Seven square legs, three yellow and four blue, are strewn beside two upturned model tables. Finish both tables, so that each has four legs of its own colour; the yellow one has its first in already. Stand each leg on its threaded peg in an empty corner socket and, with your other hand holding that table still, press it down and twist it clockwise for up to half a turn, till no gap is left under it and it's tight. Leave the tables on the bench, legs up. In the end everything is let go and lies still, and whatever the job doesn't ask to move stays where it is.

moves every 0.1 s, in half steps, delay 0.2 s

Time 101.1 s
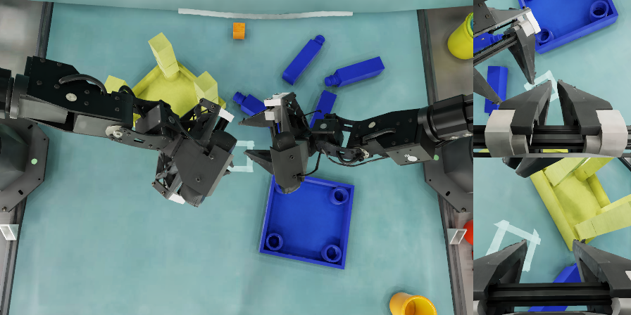C577 R507649292420557517476444579051 L501636273561578486452522415005

R504482509521480497500 L529520446485482478500
R504482509520480495500 L530520443481482476500
R506482508523476493500 L533524439479480475500
R504482512519482497500 L526516454483486479500
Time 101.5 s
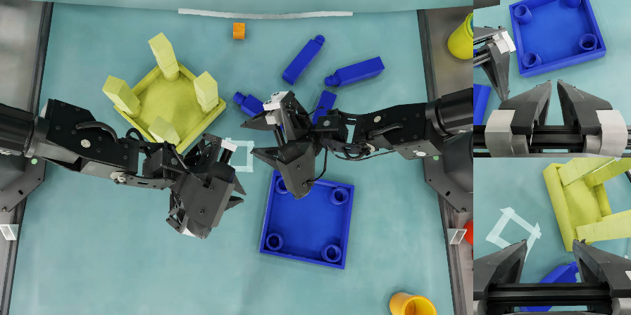C577 R510649292422561512459436565051 L507641262573566486466519408005

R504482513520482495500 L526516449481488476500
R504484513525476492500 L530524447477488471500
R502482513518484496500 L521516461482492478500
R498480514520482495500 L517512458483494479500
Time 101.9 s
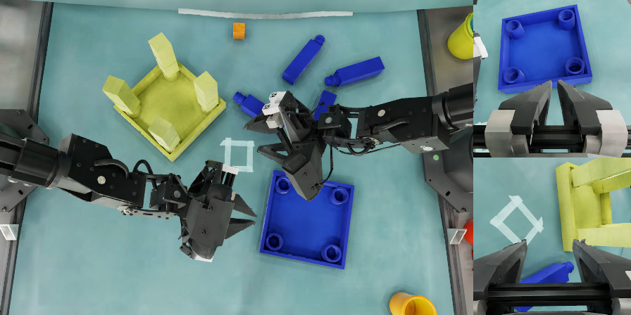C577 R512649292425566509446432550051 L512646253583554485475511404005

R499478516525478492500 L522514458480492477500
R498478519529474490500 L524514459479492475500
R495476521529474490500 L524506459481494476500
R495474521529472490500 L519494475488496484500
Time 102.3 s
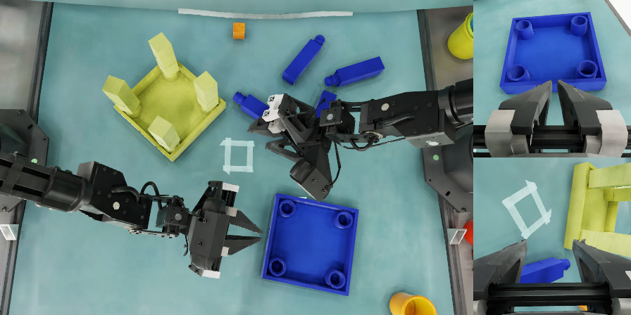C577 R515650294431572507433432529051 L514651246589544484480504402005

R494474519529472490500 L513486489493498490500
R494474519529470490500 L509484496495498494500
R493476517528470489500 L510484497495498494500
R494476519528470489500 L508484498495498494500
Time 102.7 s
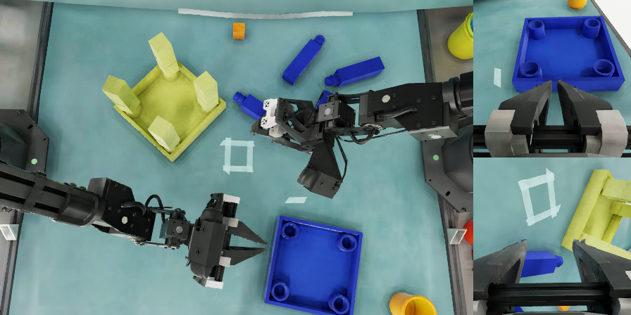C577 R517650295438578506422438503051 L515652244590540484481503402005

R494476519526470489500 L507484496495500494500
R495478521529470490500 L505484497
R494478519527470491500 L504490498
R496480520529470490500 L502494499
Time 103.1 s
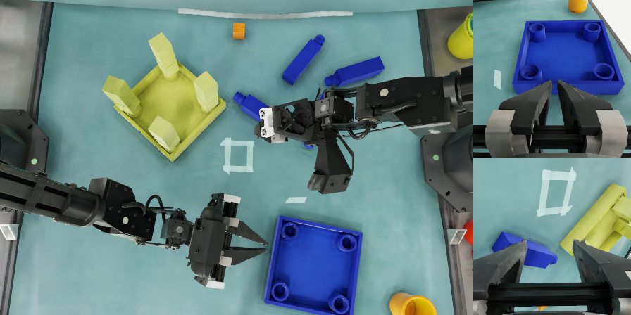C577 R519650297446584507417449476051 L516651243591538483481501402005

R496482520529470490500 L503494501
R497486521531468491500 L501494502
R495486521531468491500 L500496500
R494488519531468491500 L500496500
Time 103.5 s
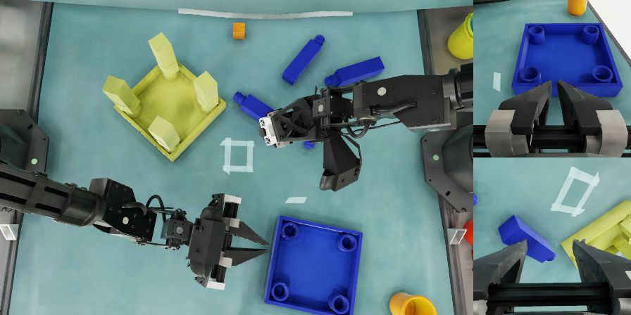C577 R521650300452587511419461455051 L516651243591538483481501402005

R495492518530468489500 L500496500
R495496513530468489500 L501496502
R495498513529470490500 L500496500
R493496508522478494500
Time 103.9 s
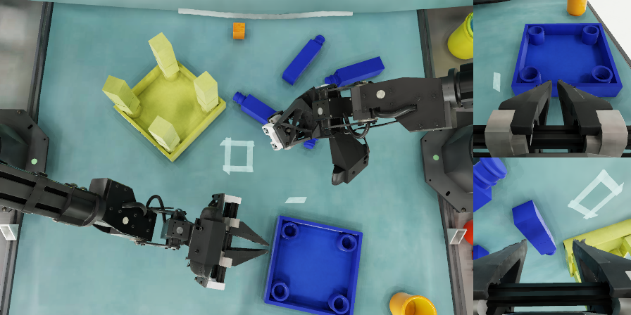C577 R523651303457588518427478435051 L516651243591537483481501402005

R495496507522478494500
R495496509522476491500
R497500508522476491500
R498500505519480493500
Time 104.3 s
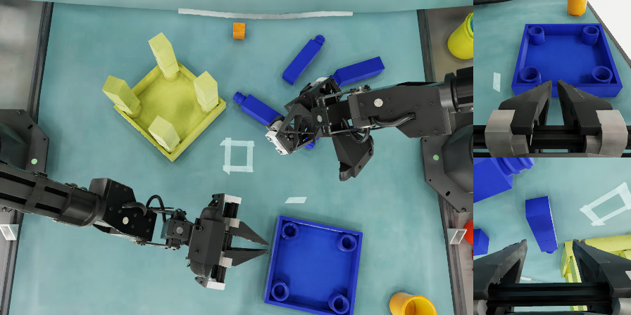C577 R524651305460588525438494422051 L516651243591537483481501402005

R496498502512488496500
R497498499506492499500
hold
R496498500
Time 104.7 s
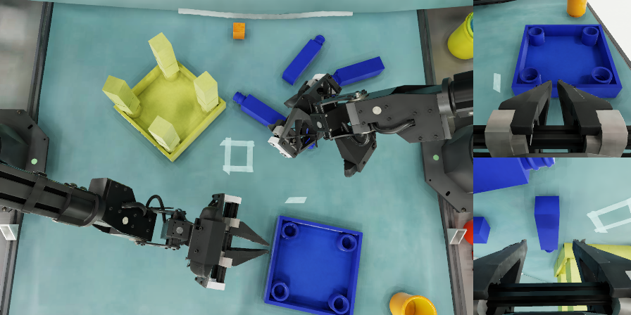C577 R524651305461587528443501418051 L516650243591537483481501402005

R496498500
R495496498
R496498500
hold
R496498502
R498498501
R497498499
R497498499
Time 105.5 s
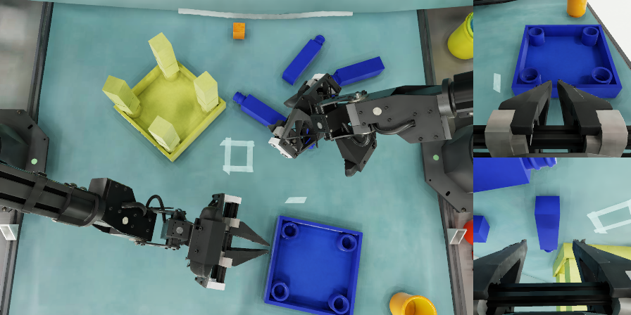C577 R524651305460587528444501417051 L516650243591537483481501402005

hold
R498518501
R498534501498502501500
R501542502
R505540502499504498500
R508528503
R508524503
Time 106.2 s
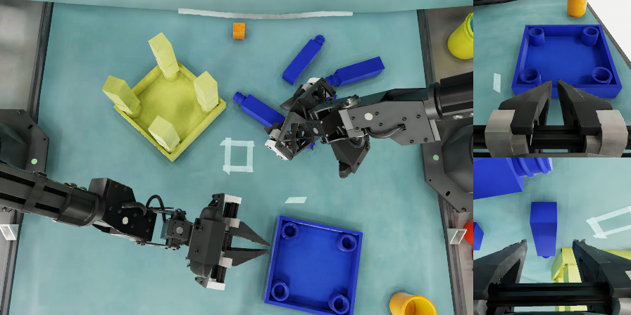C577 R522657305459587528443500418051 L516650243591537483481501402005

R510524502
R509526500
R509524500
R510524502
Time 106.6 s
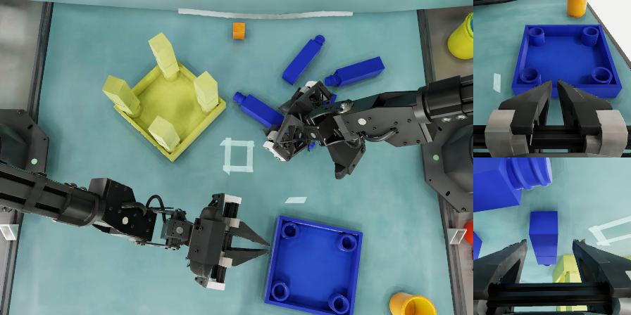C577 R522659306459587528443500418051 L516650243591537483481501402005

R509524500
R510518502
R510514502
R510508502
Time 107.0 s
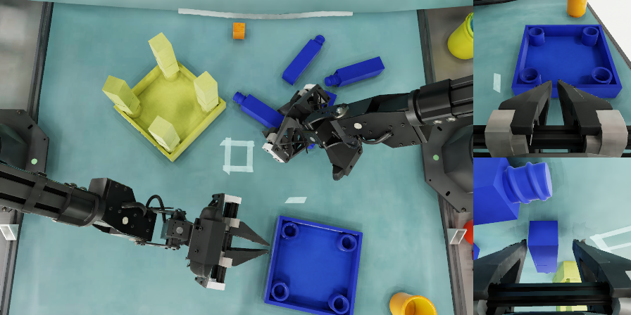C577 R522662305459587528443500418051 L516650243591537483481501402005

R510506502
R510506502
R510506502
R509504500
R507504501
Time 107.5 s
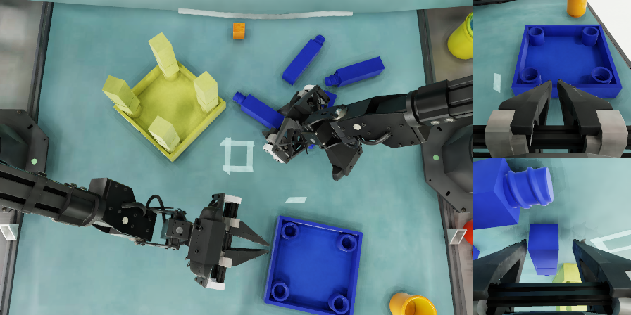C577 R523663305460587528443500418051 L516650243591537483481501402005

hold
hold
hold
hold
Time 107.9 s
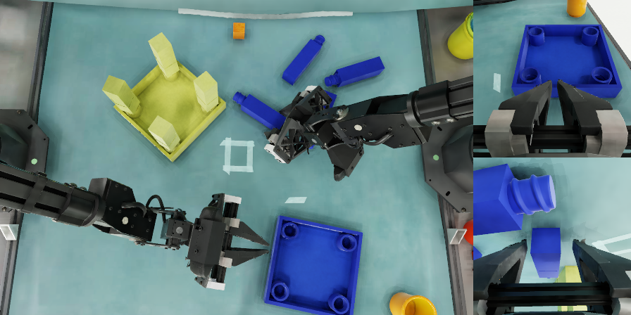C577 R523663305460587528442500418051 L516650243591537483481501402005

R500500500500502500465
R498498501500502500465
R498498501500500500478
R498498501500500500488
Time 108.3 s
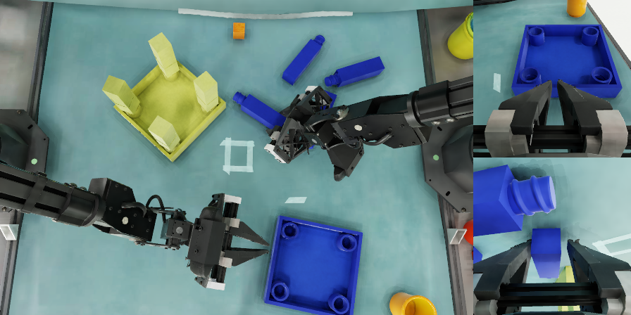C577 R523664305460587528442500419030 L516650243591537483481501402005

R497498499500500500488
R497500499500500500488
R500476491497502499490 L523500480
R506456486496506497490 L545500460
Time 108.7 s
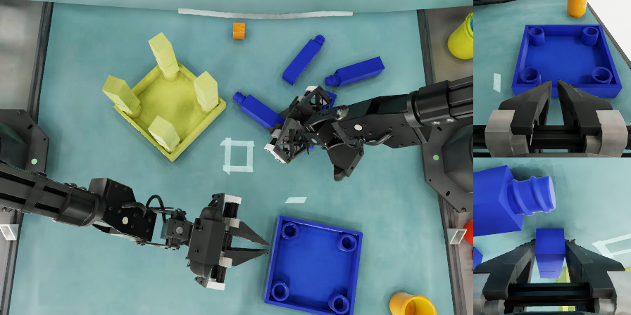C577 R524664305460587528442500419030 L516650243591537483481501402005

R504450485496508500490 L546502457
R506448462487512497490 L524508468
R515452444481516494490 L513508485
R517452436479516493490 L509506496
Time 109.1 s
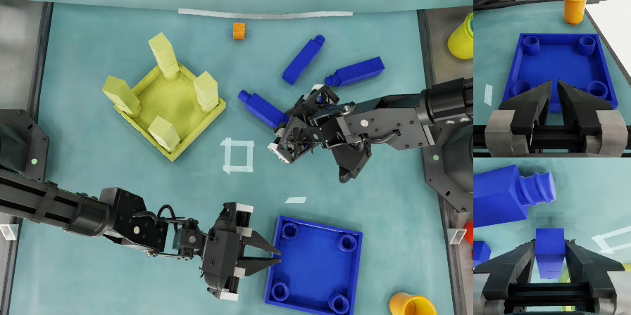C577 R527658302467591527437500422030 L522649238591537483482500402005

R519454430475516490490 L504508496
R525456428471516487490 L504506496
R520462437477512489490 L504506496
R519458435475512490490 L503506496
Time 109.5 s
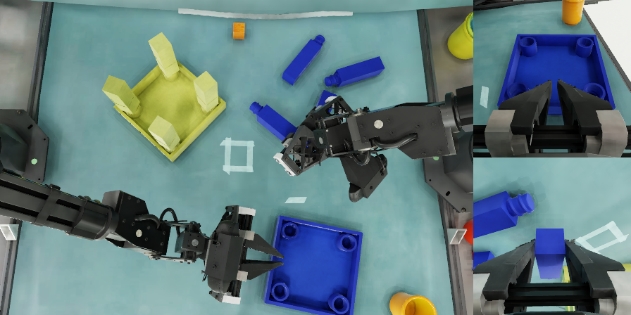C577 R532652292477596518430496429030 L522650238591537483482500402005

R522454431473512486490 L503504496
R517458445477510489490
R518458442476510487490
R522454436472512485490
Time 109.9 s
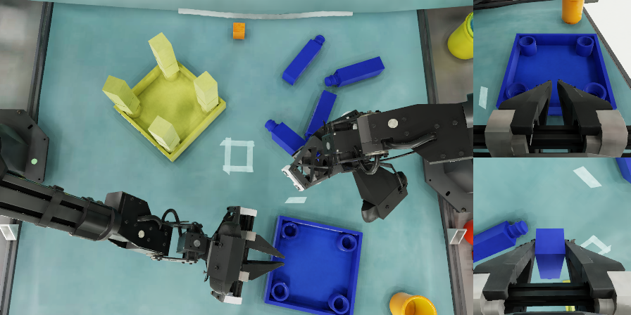C577 R538646281488599504423493436030 L523650238591537483481501402005

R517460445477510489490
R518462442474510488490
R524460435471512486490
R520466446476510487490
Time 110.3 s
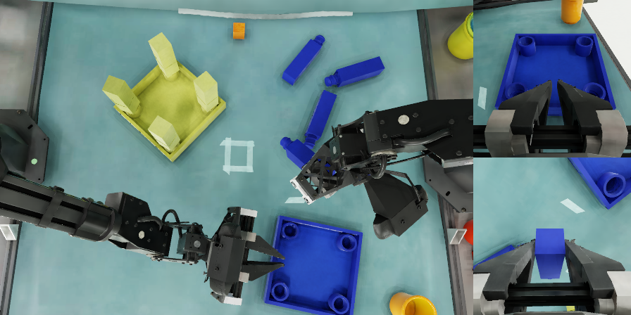C577 R543641272498599489418492443030 L523650238591537483481501402005

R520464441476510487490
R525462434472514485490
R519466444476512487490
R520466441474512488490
